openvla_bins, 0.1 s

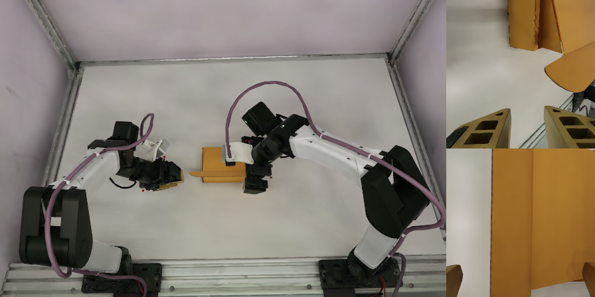R 61 59 934, -40 43 81, -3 -89 45, 92. L -125 89 932, 73 31 61, 68 -38 -63, 23. Camera 943, -3 -48 -87

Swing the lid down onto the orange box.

126 131 131 127 129 131 255 128 128 128 128 128 128 66
